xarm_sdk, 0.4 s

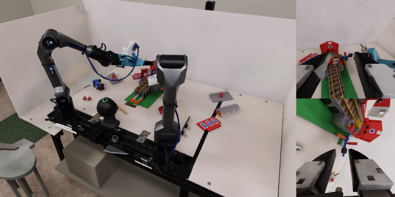R 391 -110 247, 70 25 -67, 53 46 71, 37. L 371 9 353, 85 -43 -31, -38 -90 21, 69. Camera -543 -509 840, 71 40 -57, 49 -87 0
right.set_servo_cartesian([390.9, -110.3, 246.6, 133.3, 10.8, 119.5])
right.set_gripper_position(333)
left.set_servo_cartesian([370.7, 9.3, 353.1, 146.4, -68.1, 9.0])
left.set_gripper_position(623)

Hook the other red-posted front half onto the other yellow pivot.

right.set_servo_cartesian([356.0, -116.8, 234.6, 149.0, 22.9, 130.5])
right.set_gripper_position(321)
left.set_servo_cartesian([370.5, 11.5, 362.0, 143.2, -68.5, 11.6])
left.set_gripper_position(636)
